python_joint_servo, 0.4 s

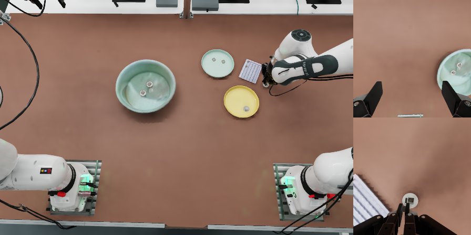R joints -11 20 21 -134 -17 153 88, 505 -422 40, 0 -1 -100, -90 -44 1, 10. L joints 2 8 0 -88 -3 97 0, 612 523 417, 3 -5 -100, 1 -100 5, 89. Camera -55 37 1038, 33 1 -94, 1 -100 -1
right.servo_j([-0.188, 0.352, 0.363, -2.334, -0.290, 2.664, 1.527])
right.gripper.move(0.010)
left.servo_j([0.030, 0.138, 0.004, -1.541, -0.050, 1.697, 0.006])
left.gripper.move(0.089)

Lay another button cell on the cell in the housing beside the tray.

right.servo_j([-0.216, 0.309, 0.388, -2.379, -0.245, 2.667, 1.504])
right.gripper.move(0.000)
